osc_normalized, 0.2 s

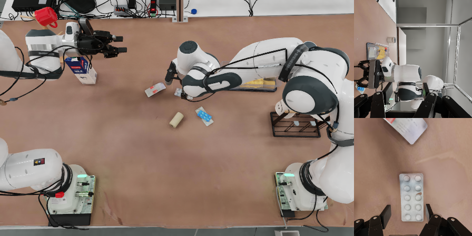R 443 -19 32, -2 0 -100, 96 -28 -2, 67. L 503 248 343, 2 -100 0, 0 0 100, 61. Camera -85 18 1038, 36 1 -93, 0 -100 -2

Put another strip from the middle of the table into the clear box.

[0.003, 0.001, -0.035, 0.000, 0.000, 0.000, -0.51, 0.000, 0.000, 0.000, 0.000, 0.000, 0.000, -0.36]
